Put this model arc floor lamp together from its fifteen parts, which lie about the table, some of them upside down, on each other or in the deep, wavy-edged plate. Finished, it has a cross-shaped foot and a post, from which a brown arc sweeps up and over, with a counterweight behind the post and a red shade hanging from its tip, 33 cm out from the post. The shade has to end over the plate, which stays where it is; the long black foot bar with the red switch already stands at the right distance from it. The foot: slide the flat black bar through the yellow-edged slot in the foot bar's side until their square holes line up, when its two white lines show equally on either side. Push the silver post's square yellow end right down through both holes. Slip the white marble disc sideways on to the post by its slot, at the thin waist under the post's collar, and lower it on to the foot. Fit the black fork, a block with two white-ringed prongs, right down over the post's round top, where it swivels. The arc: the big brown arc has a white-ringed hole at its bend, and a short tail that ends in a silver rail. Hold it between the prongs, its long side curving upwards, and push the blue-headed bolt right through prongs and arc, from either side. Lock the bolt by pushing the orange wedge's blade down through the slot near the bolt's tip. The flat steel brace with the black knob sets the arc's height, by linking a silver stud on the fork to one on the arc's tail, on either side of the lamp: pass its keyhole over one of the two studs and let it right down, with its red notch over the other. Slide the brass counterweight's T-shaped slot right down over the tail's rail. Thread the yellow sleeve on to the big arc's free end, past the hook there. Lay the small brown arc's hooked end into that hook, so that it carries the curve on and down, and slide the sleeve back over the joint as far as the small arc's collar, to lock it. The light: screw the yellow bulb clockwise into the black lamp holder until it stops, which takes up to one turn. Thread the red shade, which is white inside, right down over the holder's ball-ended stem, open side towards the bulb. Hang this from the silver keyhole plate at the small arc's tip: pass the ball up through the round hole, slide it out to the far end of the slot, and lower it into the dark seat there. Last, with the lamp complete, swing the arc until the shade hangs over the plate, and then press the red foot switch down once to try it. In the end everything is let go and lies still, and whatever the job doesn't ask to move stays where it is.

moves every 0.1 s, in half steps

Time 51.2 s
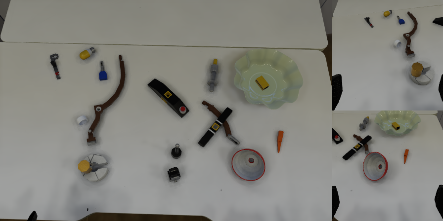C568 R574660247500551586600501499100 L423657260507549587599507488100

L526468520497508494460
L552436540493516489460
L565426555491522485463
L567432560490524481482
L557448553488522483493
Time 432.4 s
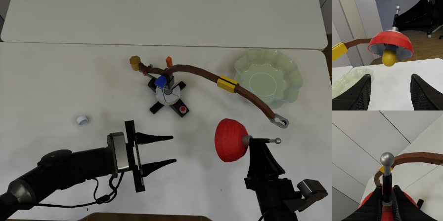C568 R549642291486506599570571506008 L508647289598506520518524405039

R485594531472502474492
R486584529474502476492
R491580531476504474492
R495578535475504472492
R500560528482504475492
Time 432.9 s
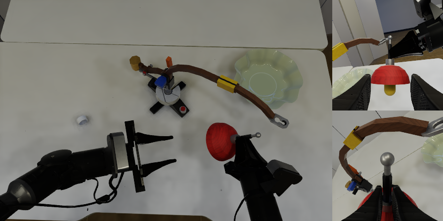C568 R547659298492525597581558492008 L508647289598506520518524405039

R514560527483508471492
R525560530483510467492
R539560533485514461492
R551556530486518457492
R558544525488518457492
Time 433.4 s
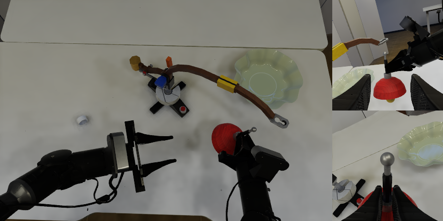C568 R551670303504535594591538482008 L508647289598506520518524405039

R564536521490520457492
R565528514492518459492
R563520509493518462492
R553512505493514468492
R540498503496512476492
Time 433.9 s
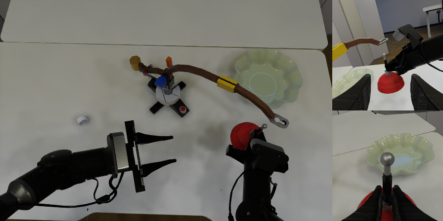C568 R563675307524536590595510470008 L508647289598506520518524405039

R530488499497508484493
R522484498497506488493
R520484498497506492492
R518482496497504494492
R518480496497504494492
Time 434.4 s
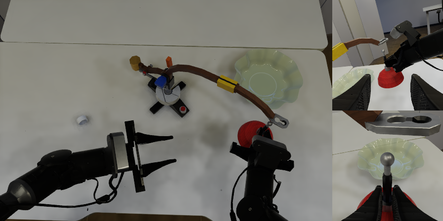C568 R565673307529536589594503467008 L508647289598506520518524405039

R516480497497504494492
R512486497
R510492497
R508496495
R506498495
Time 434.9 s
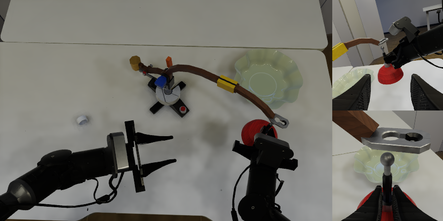C568 R567670307532535588594500466008 L508647289598506520518524405039

R504500496
R504500496
R504500498
R504502498
hold
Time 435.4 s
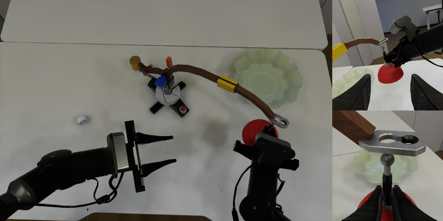C568 R567670307532535588594501466008 L508647289598506520518524405039

hold
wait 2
R500498498
R502494498
R500490498
R500488500
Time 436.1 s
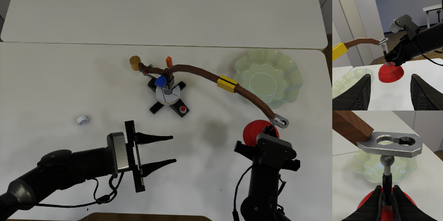C568 R568669307532536588594500466008 L508647289598506520518524405039

R498486502
R496484502
R496482504
R496482504
R494480505
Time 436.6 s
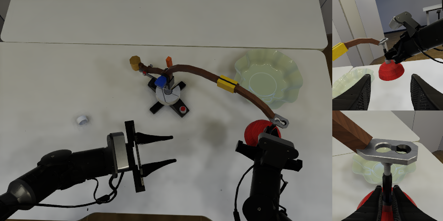C568 R568667306532536587594500466008 L508647289598506520518524405039

R496480504
R496480504
R494482505
R496480504
R496480504
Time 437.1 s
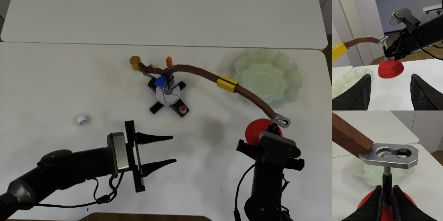C568 R568665306532536587594500466008 L508647289598506520518524405039

R495484506
R495488506
R496490504
R496490504
R496490504
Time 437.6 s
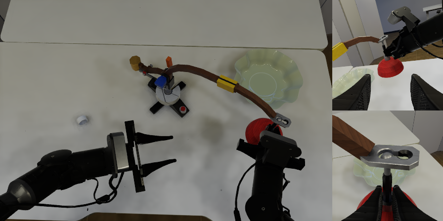C568 R568664306532536587594500466008 L508647289598506520518524405039

R496490504
R496492504
R498496502
hold
hold
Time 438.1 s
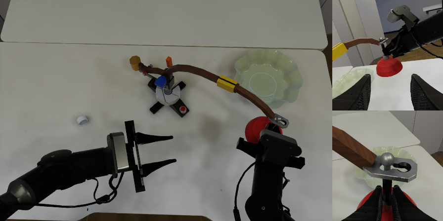C568 R568663307532536588594501466008 L508647289598506520518524405039

hold
R500498502
R500496502
R502496500
R506498495
R507500493
R509504493
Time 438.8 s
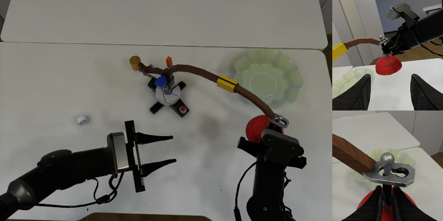C568 R568661307532535588594502466008 L508647289598506520518524405039

R509508491
R511510491
R511512491
R511510491
R511510489
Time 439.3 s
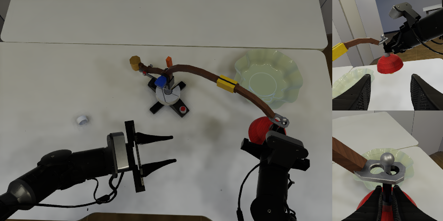C568 R570662306532535588594503465008 L508647289598506520518524405039

R511510491
R507510493
R504508496498496496493
R502508496
R502508496
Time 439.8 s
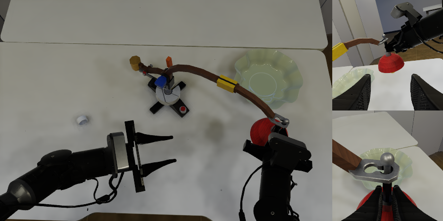C568 R571662305532535588594503465008 L508647289598506520518524405039

R502508496
R502506498
R502504498
hold
hold
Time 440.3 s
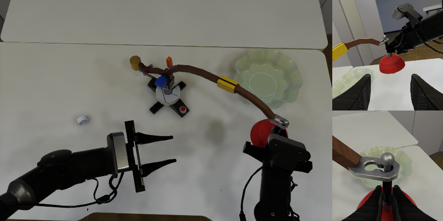C568 R571663304531536588594501466008 L508647289598506520518524405039

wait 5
R500504500
R500506500
R498508502
R498510502498500500493
R502516500
R504520500
